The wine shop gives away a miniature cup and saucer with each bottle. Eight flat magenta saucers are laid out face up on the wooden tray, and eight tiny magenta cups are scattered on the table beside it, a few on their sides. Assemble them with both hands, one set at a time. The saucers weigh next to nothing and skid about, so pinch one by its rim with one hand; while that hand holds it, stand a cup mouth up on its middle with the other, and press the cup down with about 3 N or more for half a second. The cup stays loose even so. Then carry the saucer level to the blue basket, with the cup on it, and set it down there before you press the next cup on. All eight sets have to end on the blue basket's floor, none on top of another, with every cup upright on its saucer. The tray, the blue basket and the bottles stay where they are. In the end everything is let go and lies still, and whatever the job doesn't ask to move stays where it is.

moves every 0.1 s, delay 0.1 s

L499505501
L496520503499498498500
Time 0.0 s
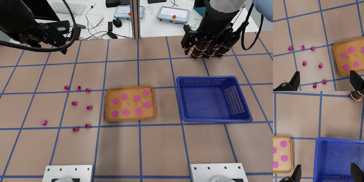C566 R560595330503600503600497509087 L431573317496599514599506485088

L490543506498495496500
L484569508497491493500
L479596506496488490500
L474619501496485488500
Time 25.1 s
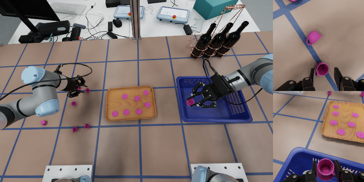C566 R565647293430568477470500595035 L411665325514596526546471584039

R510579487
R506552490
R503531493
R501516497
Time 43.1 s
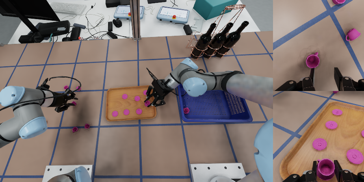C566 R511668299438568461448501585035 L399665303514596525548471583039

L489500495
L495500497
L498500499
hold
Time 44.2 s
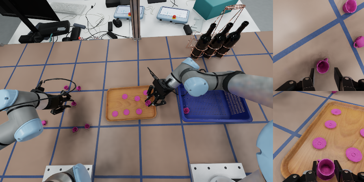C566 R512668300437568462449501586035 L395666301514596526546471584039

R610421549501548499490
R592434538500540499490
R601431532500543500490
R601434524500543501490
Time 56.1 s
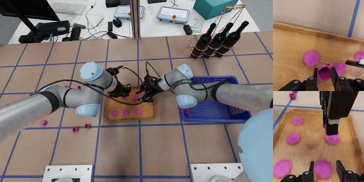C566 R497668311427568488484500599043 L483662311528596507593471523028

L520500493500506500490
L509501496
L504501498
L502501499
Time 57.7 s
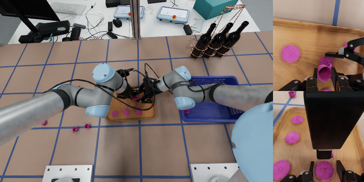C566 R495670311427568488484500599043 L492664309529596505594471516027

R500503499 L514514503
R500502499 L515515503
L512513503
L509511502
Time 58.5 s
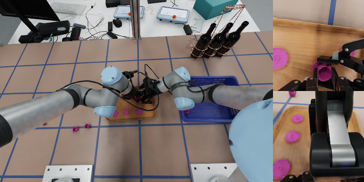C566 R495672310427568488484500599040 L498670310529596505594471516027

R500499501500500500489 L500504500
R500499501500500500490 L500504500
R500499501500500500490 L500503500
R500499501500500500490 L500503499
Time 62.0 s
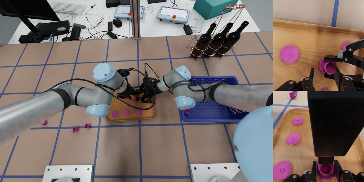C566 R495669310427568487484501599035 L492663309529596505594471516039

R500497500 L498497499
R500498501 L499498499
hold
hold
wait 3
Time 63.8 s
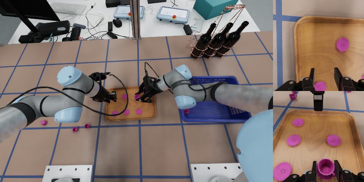C566 R495668310427568488484500599035 L457661301526597502596474506039

L406507426499513499500
L421509425499513498500
L436511428500512497500
L451511435500511497500
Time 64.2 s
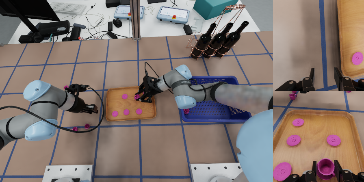C566 R495668311427568488484500599035 L433662284526596498596474496039

L465511446500509497500
L477509460500506498500
L486506474500504498500
L492504485
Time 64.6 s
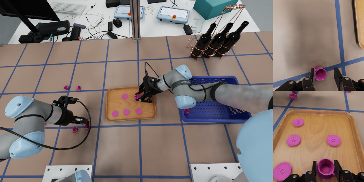C566 R495668311427568488484500599035 L424665271528596496595472489039

L496502492
L498501496
L499500498
hold
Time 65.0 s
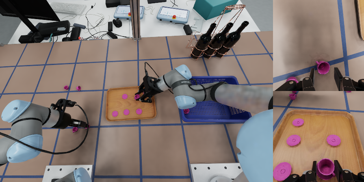C566 R495668311427568488484500599035 L422665268529596496595471487039

hold
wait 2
R505498501
R520491507500501499490
R542481513500503499490
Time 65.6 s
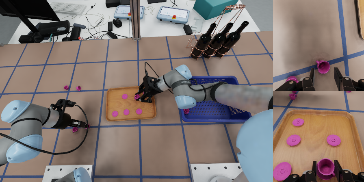C566 R496668311427568488484500599035 L422665267529596496595470487039

R568468518500504498490
R592456518500506498490
R612446513500507498490
R591456508500506499490
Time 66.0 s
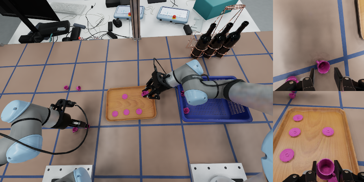C566 R510662315428569490487501599035 L422665267529596496595470487039

R597451499500506499490
R599448489500506500490
R603443479500507501490
R600441471500507501490
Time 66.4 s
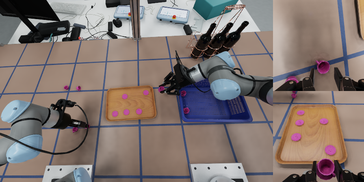C566 R534650316428569494492501600035 L422665267529596496595470487039

R589445466500507502490
R572452466500506502490
R551464471501504502490
R532476480501503501490
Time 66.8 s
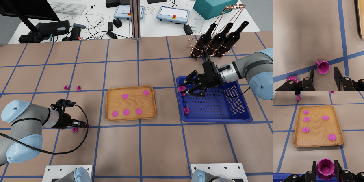C566 R556637309427568498497501600035 L422665268529596496595471487039

R518486487
R509493493
R504496496
R502498498
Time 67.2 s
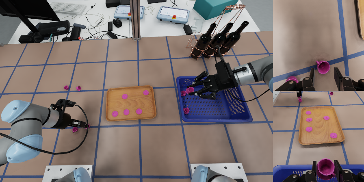C566 R562633305427568499499500600035 L422665268529596496595471487039

hold
hold
R502508501
R507531504
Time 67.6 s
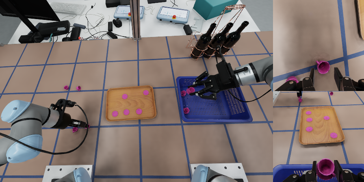C566 R563632305427568500500500600035 L422665268529596496595471487039

R512561507
R516590506499501501490
R517607501
R515608495
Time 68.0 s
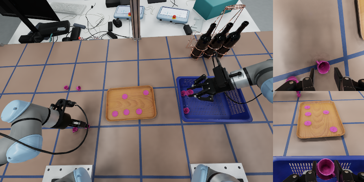C566 R565644306426568500500500600035 L422665268529596496595471487039

R510590492
R506562492
R503538494
R501520497
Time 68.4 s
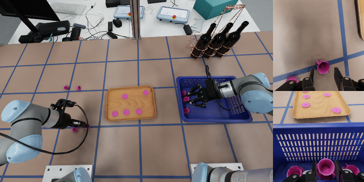C566 R568666305426567500500501600035 L422665268529596496595471487039

R500510499
R500505500
R500503500
hold
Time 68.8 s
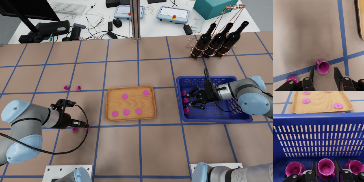C566 R569669304426567500501501600035 L422665268529596496595471487039

hold
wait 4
R500503500 L502505498500497500500
R500506500 L504510497500494500500
R500506500 L506515497500494500500
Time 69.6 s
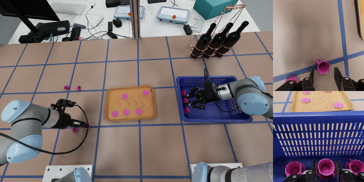C566 R569670304426567500500501600035 L422666267529596496595471487039

R500505500 L507519498500495500500
R500503500 L507522498
L506518499
L505513499
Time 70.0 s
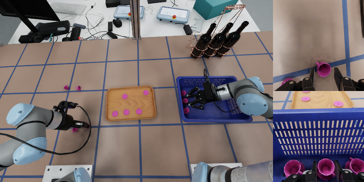C566 R569671304426567500500501600035 L423670267529596497595471491039

L504508499
R500500500500500500514 L503505500
R500500500500500500508 L502503500
R500495500500500500508 L501502500500500500480
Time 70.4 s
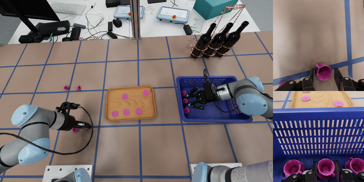C566 R569672304426567500500501600035 L424672267529596497595471492039

R500490500500500500508 L501501500500500500480
R500490500500500500508 L501501500500500500480
R502487501 L500500500
R504486501 L500499500500500500489
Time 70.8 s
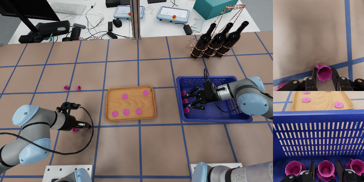C566 R568670304426567500500501600043 L424673267529596497595471492029

R505487501 L500499500500500500492
R506484501 L500494500500500500492
R507483501 L500489500500500500492
R507481501 L499485500
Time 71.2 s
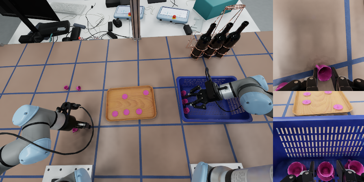C566 R569667304426567500500501600043 L424672267529596497595471492028

R508479501 L499481501
R508478501 L499480501
R508478501 L499479501
R506483501 L499484501
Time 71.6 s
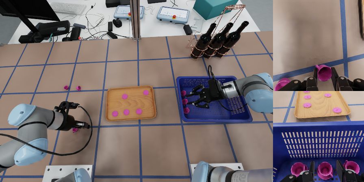C566 R571663304426567500500501600043 L424668266529596497595471492028

R505488501 L499489501
R503493501 L499493501
R502496501 L499496501
R501497501 L499497501
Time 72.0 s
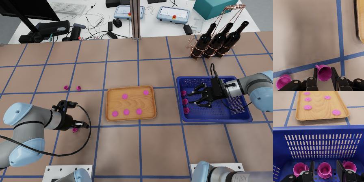C566 R572660304426567500500501600043 L424666266529596497595471492028

R501498501 L499498501
R501498501
hold
hold
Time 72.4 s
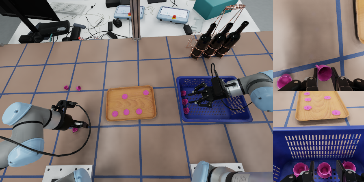C566 R572659304426567500500501600043 L424665267529596497595471492028

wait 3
R488483507500499499500
R458442519500497499500
R424399524500494500500
R429407521500495500500
R427407514500494501500
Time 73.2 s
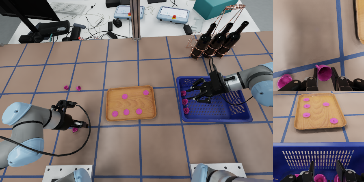C566 R565648308427568498498501600043 L424665267529596497595471492028

R449435506500496501500
R466458502
R481476501
R490488500
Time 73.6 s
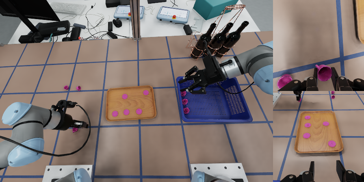C566 R551631310426567496494501600043 L424665267529596497595471492028

R495495500
R497498500
hold
hold
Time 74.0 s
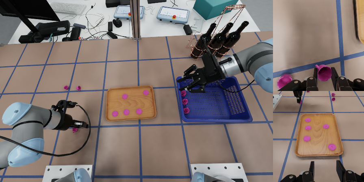C566 R549628310426567495494501600043 L424665267529596497595471492028

hold
R498504503
R489515510500499499500
R475532520500498499500
R457551529500496499500
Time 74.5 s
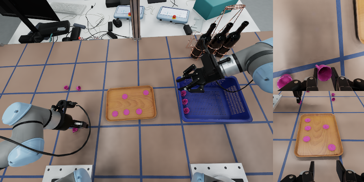C566 R548629311426567495494501600043 L424665267529596497595471492028

R439569533500495499500
R424582532500493499500
R414589526500493500500
R431571517500494500500
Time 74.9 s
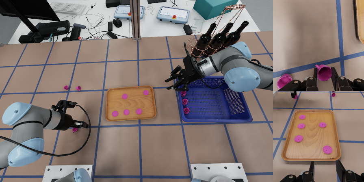C566 R535644319427568492490501599043 L424665267529596497595471492028

R431568509500495501500
R438561502500496501500
R449550499500496501500
R463536498
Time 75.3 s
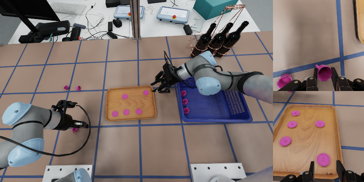C566 R518661322427568489485500599043 L424665267529596497595471492028

R478523498
R488513499
R495507499
R498504500
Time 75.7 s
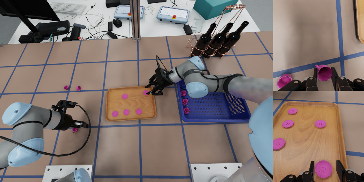C566 R511667321427567487483500599043 L424665267529596497595471492028

R499502500
hold
hold
hold
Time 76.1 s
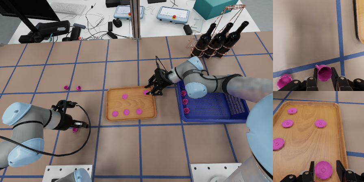C566 R511668321427567487483500599043 L424665267529596497595471492028

hold
L501500503
L503498510
L507494521500498501490
L513491535500497502490
L522488549500495503490
L533486562500494503490
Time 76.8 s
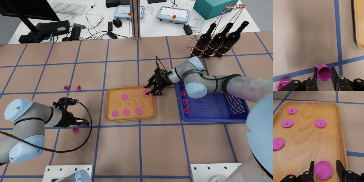C566 R511668321427567487483500599043 L425664271528596498596472493028

L546486573500492503490
L561487580500491503490
L578489584500491502490
L595492584500490501490
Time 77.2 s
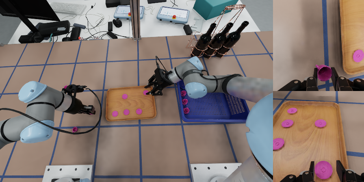C566 R511668321427567487483501599043 L435660287526597499597474499028

L578496563501492500490
L589499559501492500490
L599502552501492499490
L613504549501492498490
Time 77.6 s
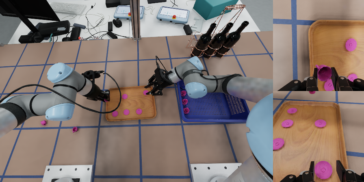C566 R511668321427567487483500599043 L455659305525597501597475506028

L622506543500492497490
L596506530500494498490
L593507522500494498490
L585508515500495498490
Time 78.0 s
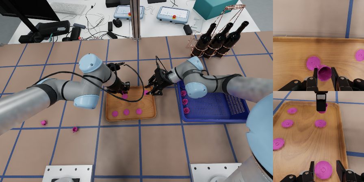C566 R511668321427567487483500599043 L481659316527596504596473512028

L577508510500495498490
L562507506500496498490
L542505503
L525503502
